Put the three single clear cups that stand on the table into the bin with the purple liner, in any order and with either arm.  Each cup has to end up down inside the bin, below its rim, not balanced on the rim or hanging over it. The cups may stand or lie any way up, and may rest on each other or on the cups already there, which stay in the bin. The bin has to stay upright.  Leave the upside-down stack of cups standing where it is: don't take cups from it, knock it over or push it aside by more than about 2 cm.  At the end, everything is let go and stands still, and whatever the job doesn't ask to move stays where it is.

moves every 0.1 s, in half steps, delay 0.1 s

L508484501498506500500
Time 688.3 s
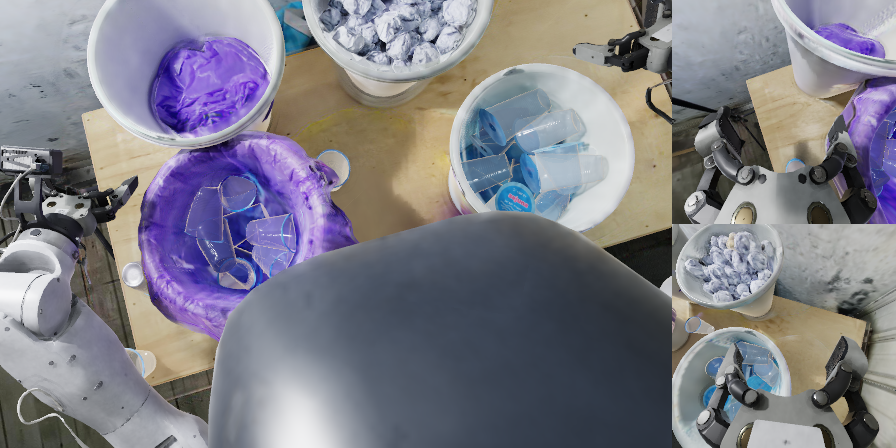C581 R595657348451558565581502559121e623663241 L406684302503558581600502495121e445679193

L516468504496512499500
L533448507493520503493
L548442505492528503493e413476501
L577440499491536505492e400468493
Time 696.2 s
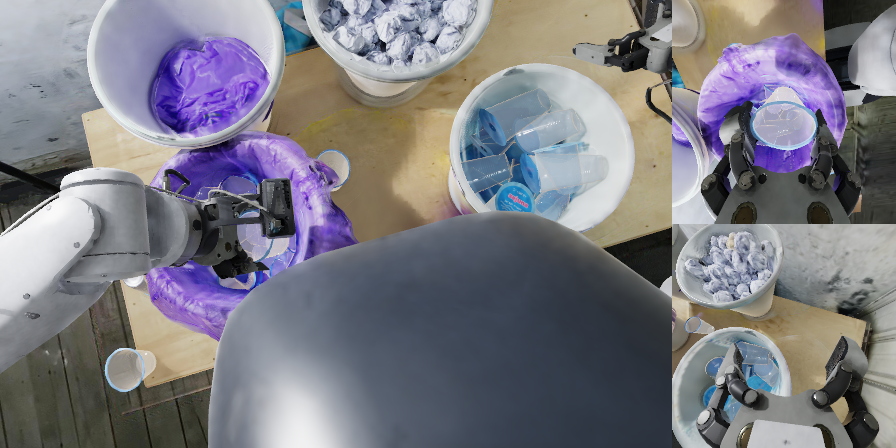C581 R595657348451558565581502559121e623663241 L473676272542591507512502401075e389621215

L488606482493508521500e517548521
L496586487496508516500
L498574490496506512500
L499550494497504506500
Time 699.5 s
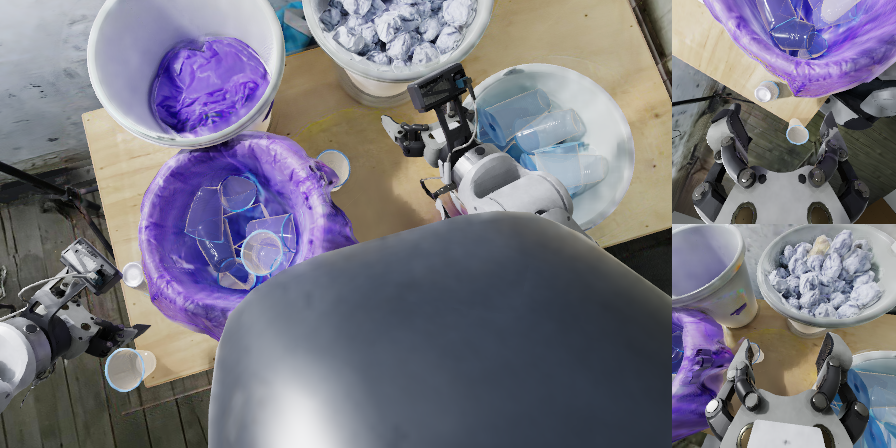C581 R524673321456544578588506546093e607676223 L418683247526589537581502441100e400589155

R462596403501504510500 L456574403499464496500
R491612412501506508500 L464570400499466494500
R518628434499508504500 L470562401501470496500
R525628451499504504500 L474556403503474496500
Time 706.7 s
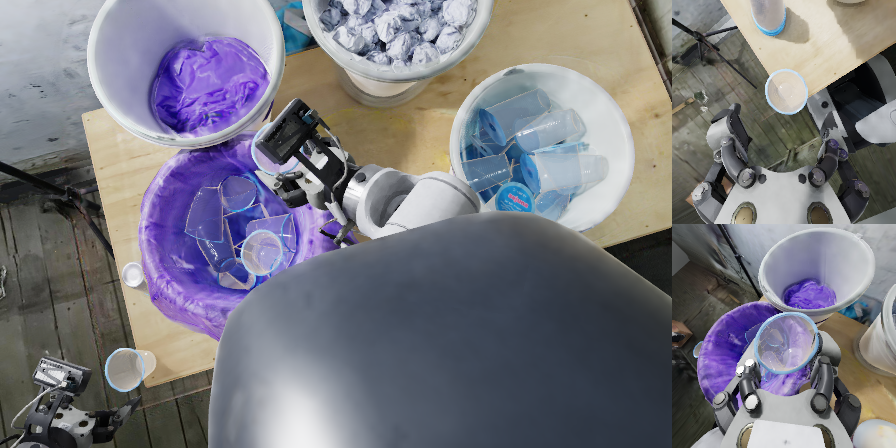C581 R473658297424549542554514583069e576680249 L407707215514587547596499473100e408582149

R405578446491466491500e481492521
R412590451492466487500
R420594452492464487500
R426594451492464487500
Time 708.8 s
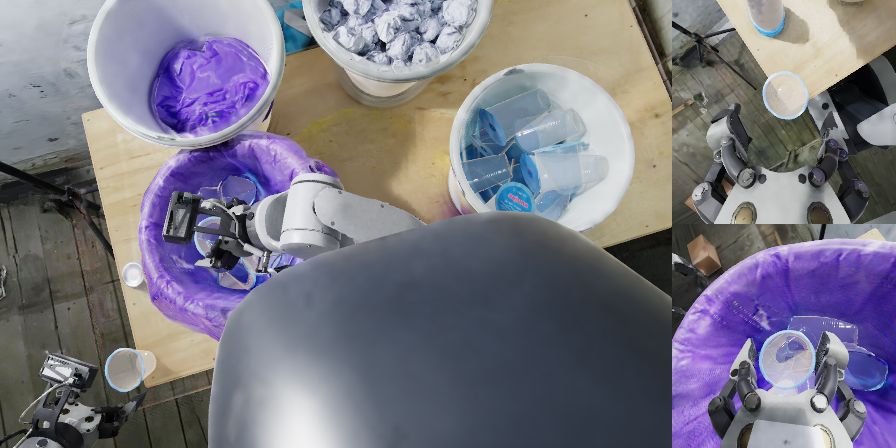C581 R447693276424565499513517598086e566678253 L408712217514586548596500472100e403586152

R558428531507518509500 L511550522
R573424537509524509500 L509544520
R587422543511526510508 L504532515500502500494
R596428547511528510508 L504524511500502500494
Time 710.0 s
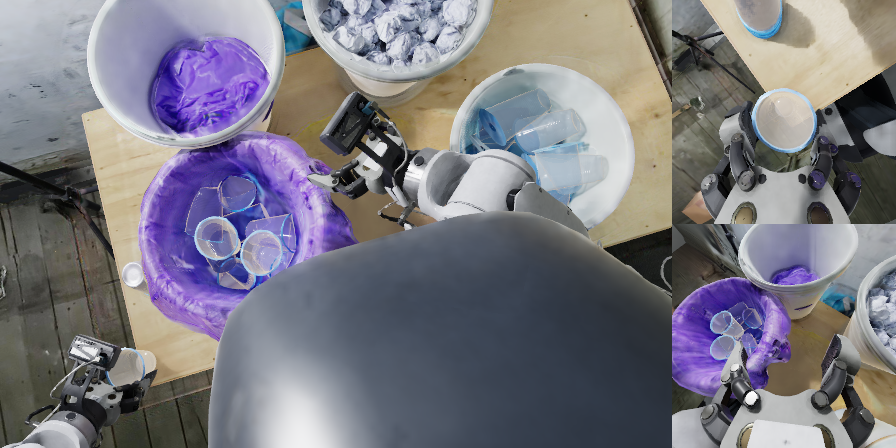C581 R502665310426549546556507583109e605674245 L410722222515586548596500471074e396595159

R587492557506518501500 L498500498500500500494
R572496547506514501500 L498500498500500502494
R552496534504510501500 L498502498500500502494
R543498526502508498500 L498502498498500500504
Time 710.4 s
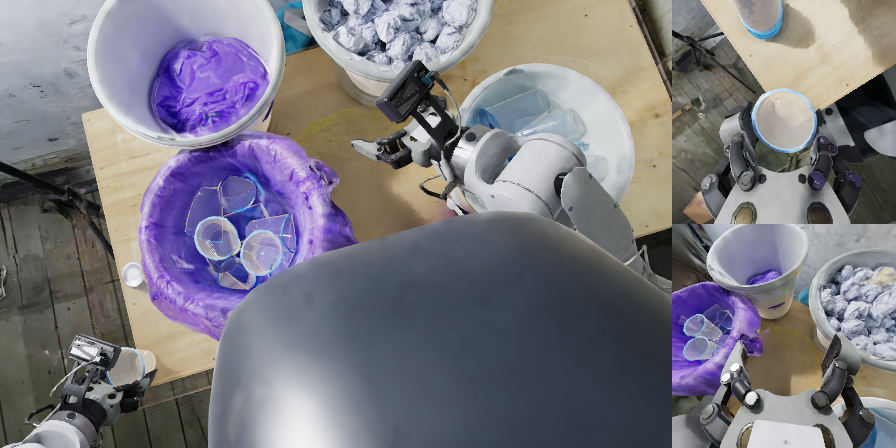C581 R516663319431547555564504577109e612671241 L410722222514586549596500471074e396595159

R522498513
R507500505
hold
hold
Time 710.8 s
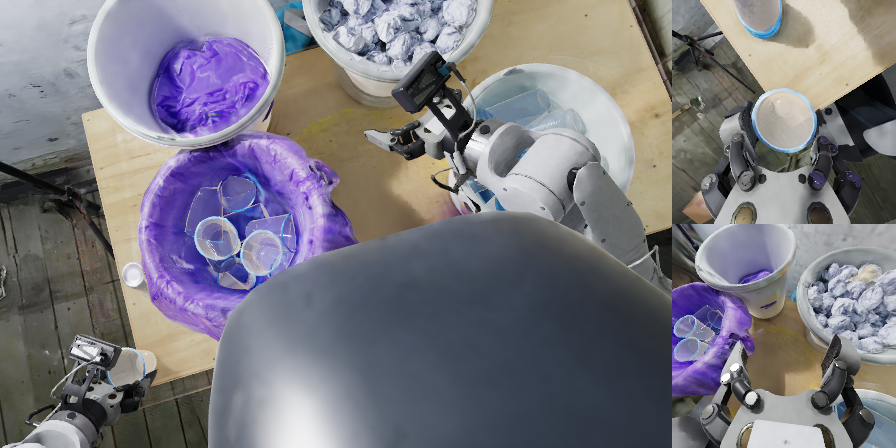C581 R519663321432547556565504576109e614670240 L410722222515586548596500471074e396594158

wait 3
L496484497
L496466497
L500442512502502500500
L503428523
L502412541504506503500
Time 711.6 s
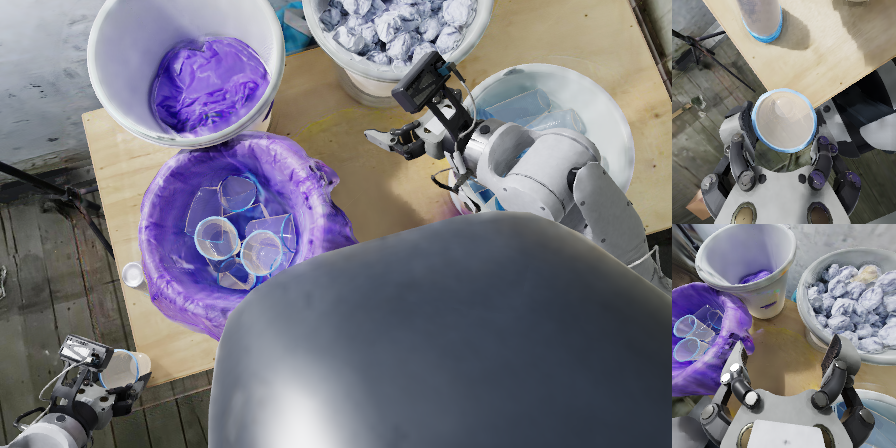C581 R519663321432547556565504576109e614670240 L410713223515587547595499470074e401590154

L504404553502508502500
L505406559504508503500
L504414557504506501500e520474491
L505430545502506500500e512480498
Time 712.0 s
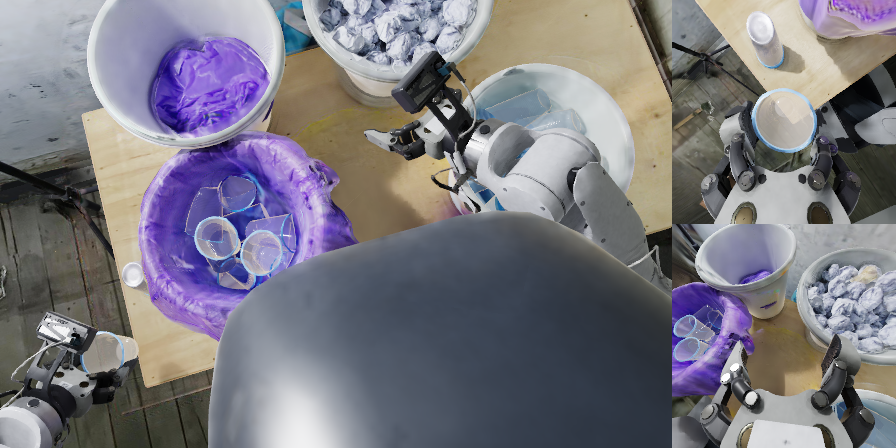C581 R519663321432547556565504576109e614670240 L410696233517587546594499466074e407584149

L505444537502506502500
L505468521
L503488508
hold
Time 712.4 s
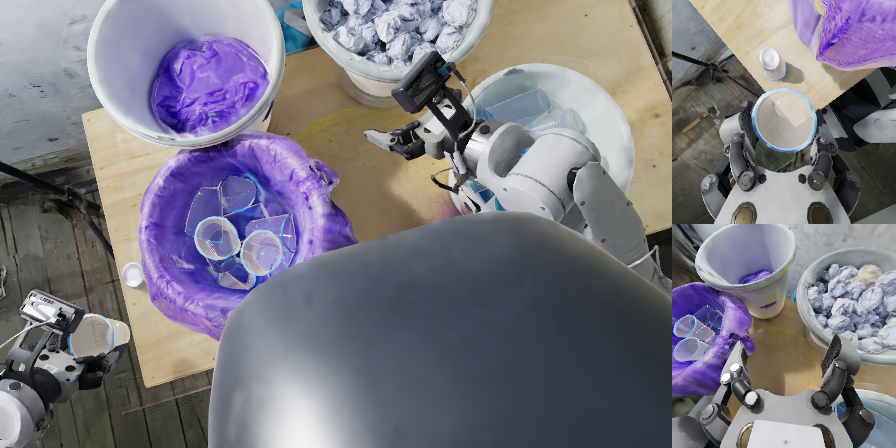C581 R519663321432547556565504576109e614670240 L411689237517587546593501464074e408582149

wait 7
L502480514
L504460529500502500500
L507438548502506500500
L510428556502506502500
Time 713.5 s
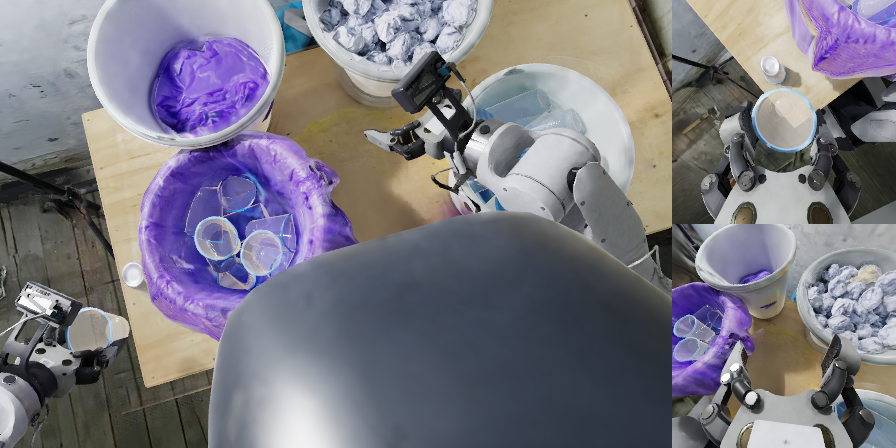C581 R519663321432547556565504576109e614670240 L412682242519587546593499463074e408583149

L516414569502508502500
L525406576502510502500
L536404586502510502500
L545408590502510502500
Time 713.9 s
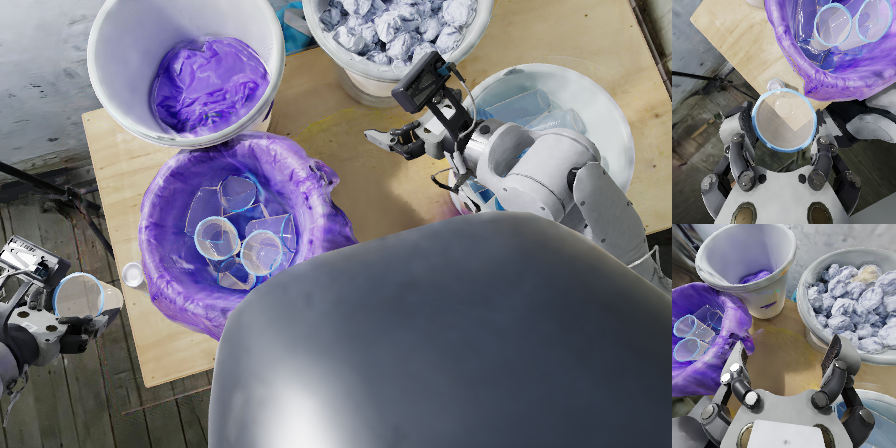C581 R519663321432547556565504576109e614670240 L417665255521588544591499459074e402586155

L567434593504510501500
L583458595504508501500e427562609
L598492587500510498500
L605512584500508498500
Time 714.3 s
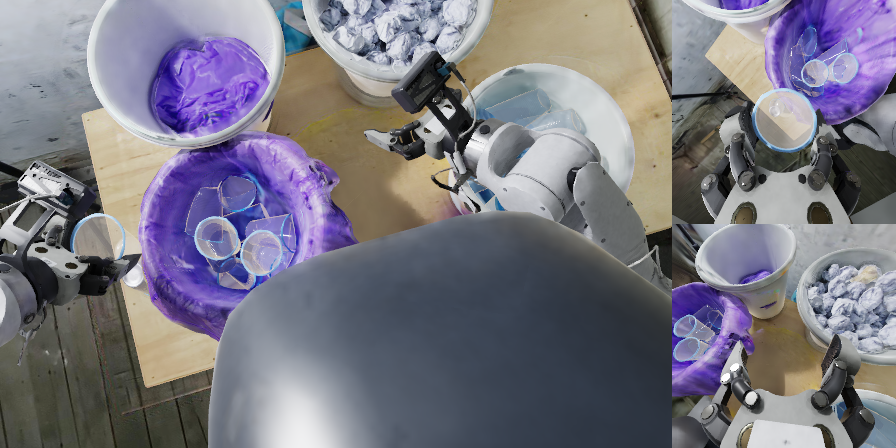C581 R519663321432547556565504576109e614670240 L431656274521588543589501454074e391599174

L608536575500506498500
L611548569501506496500
L607566556499504496500
L604574548496504497500
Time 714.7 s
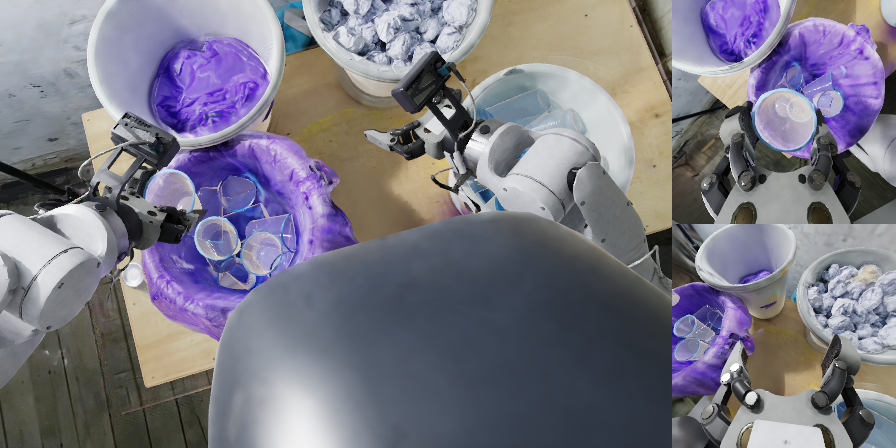C581 R519663321432547556565504576109e614670240 L451665288522587544588502453074e387620200

L593588528494502499500
L584596517494502501500
L563598499492502501500
L548594491492502499500
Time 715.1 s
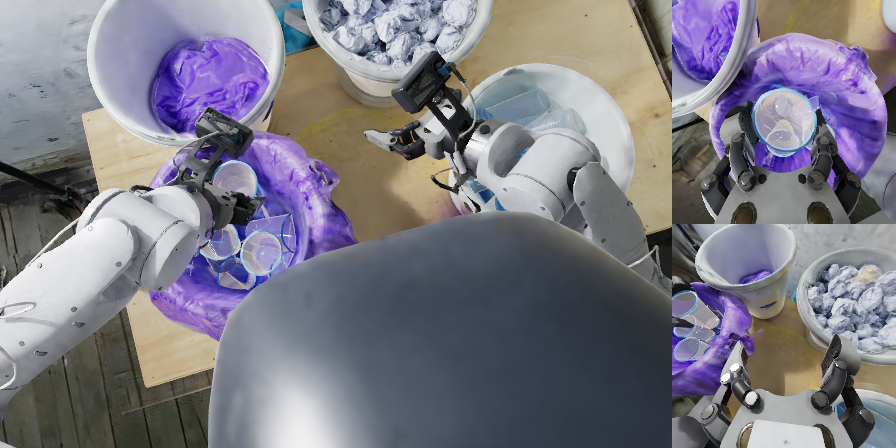C581 R519663321432547556565504576109e614670240 L467683293522588541588501452074e392633215

L526580488
L518568488496500501500
L509548493
L507532495
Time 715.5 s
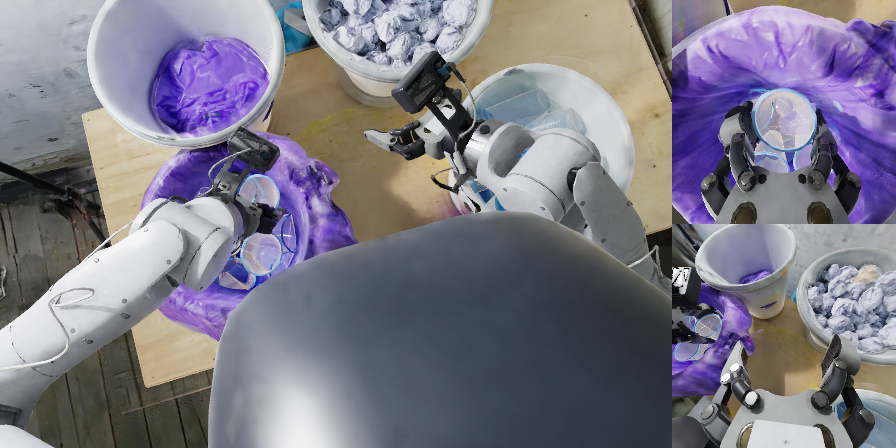C581 R519663321432547556565504576109e614670240 L471697291521590539587501451074e395639217

L502516498498498500514
L502510498498498500514
L502504500500500498510
hold
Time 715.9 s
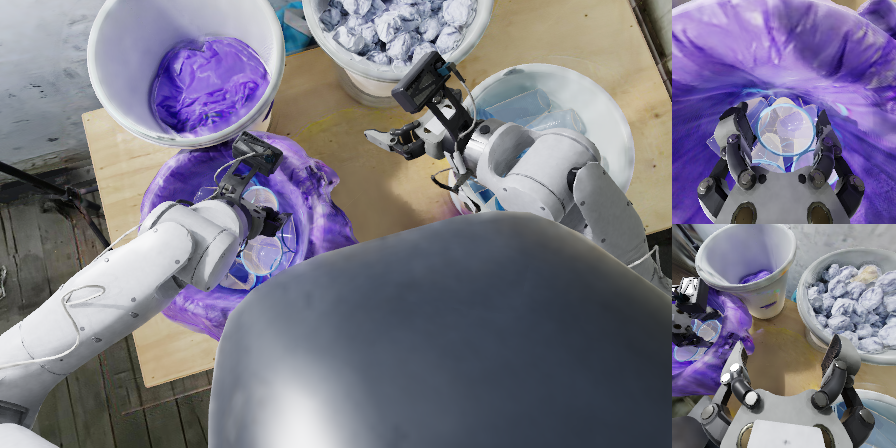C581 R519663321432547556565504576109e614670240 L471699291521589539588500452087e396640217

hold
hold
hold
L498484498
L495468493
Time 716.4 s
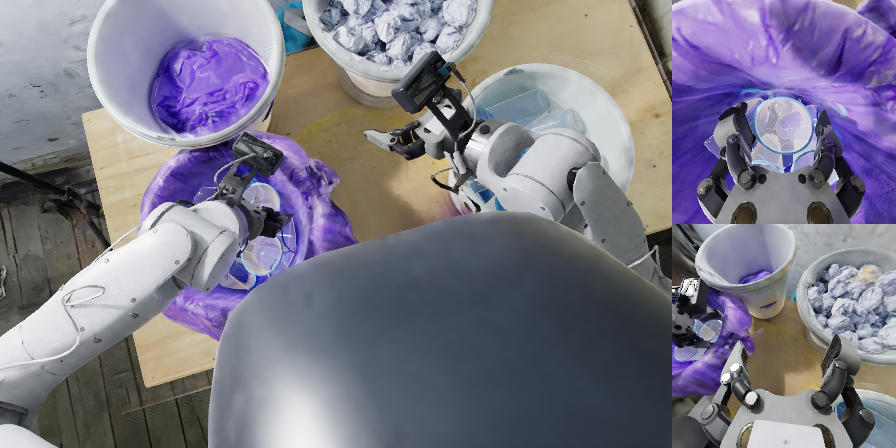C581 R519663321432547556565504576109e614670240 L471698291522590539588500452087e395639217

L491444491500502500500
L490428488502506500500
L490410488504510501511
L490400484504510499512
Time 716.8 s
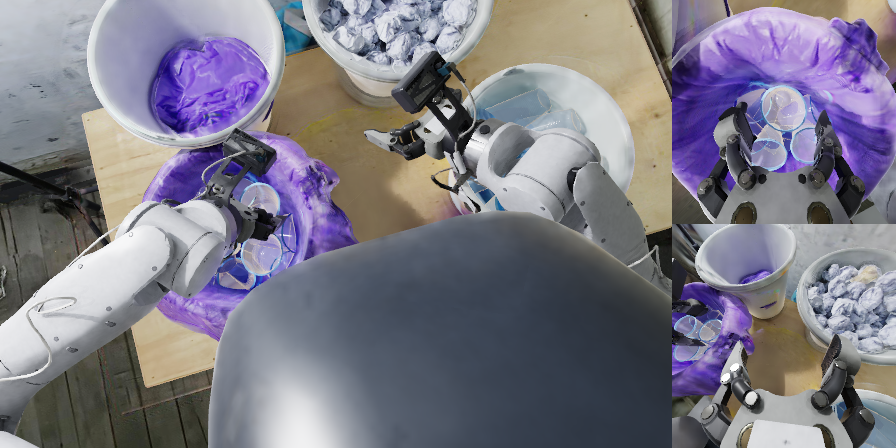C581 R519663321432547556565504576109e614670240 L469685288524590537586499448090e393634215

L490406488504508499519
L489418490504508501513
L493440493504506501508
L495454495504504501500
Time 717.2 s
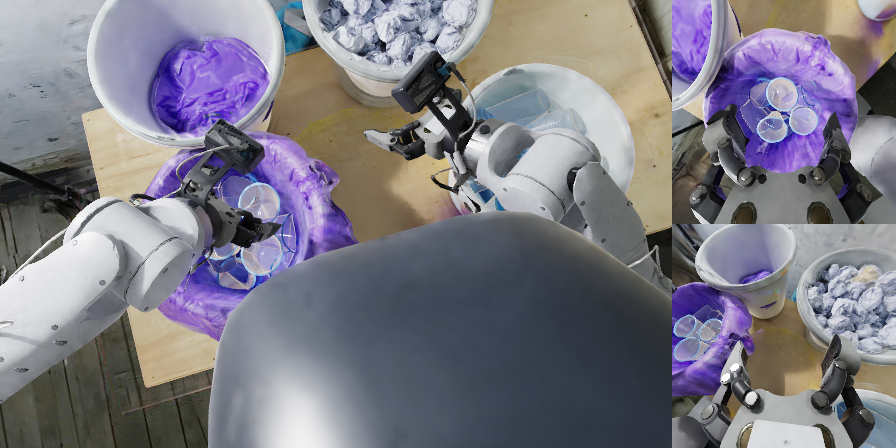C581 R519663321432547556565504576109e614670240 L468669285527589538583499444109e390628214

L497476495e492476497
L498490500e494482497
hold
hold
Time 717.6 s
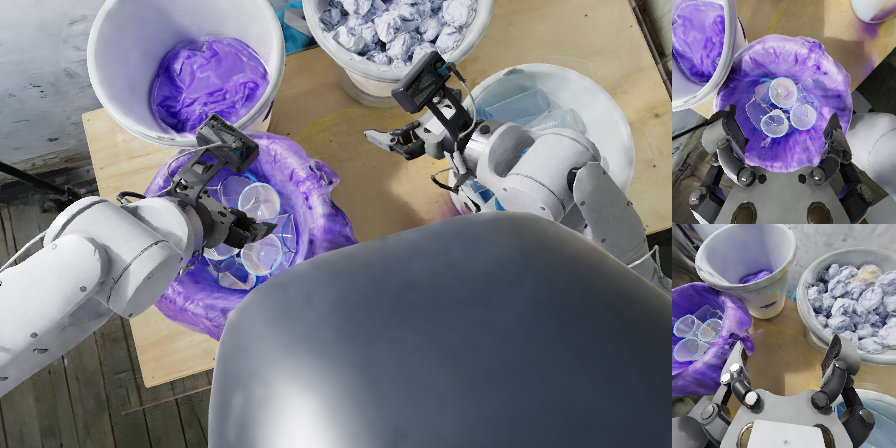C581 R519663321432547556565504576109e614670240 L467666285527588538582500443109e389625213

hold
hold
hold
hold
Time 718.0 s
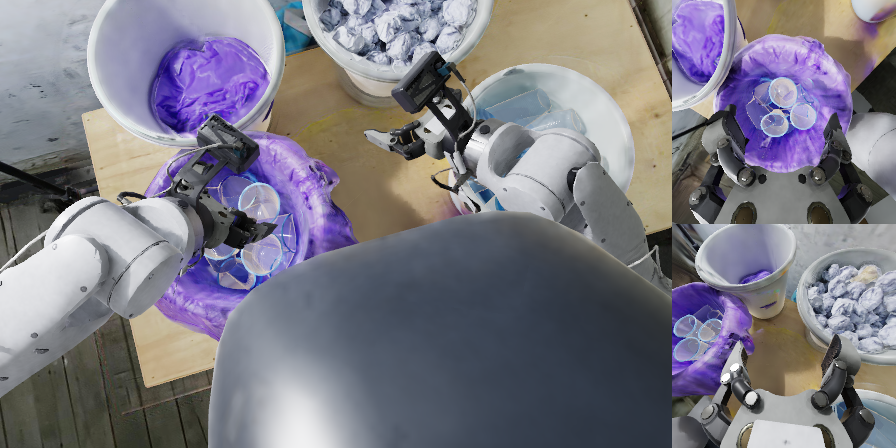C581 R519663321432547556565504576109e614670240 L467666285527588538582500443109e389624213

hold
hold
hold
hold
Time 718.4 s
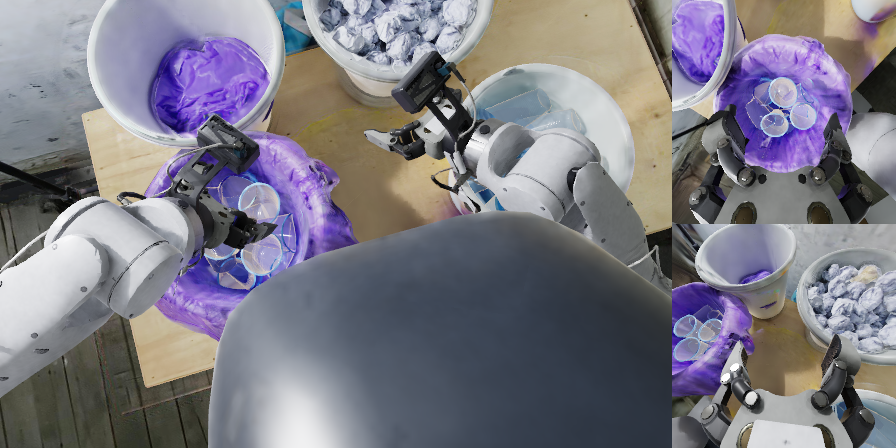C581 R519663321432547556565504576109e614670240 L467666285527588538582500443109e389624213

hold
hold
hold
hold
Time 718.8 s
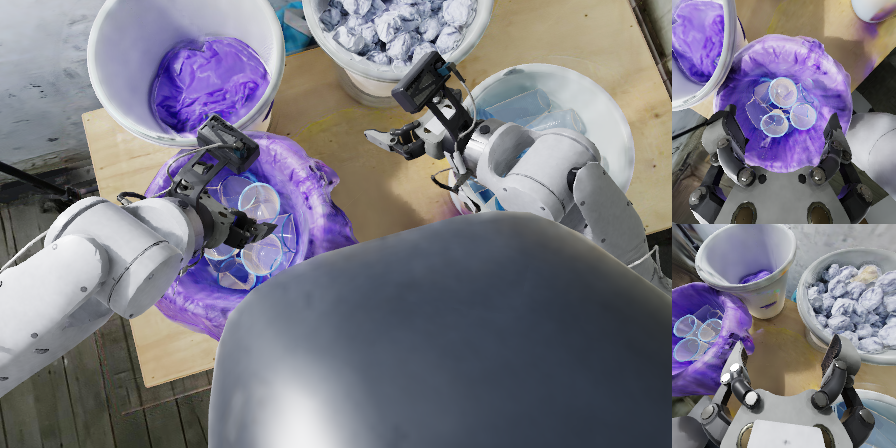C581 R519663321432547556565504576109e614670240 L467666285527588538582500443109e389624213

done
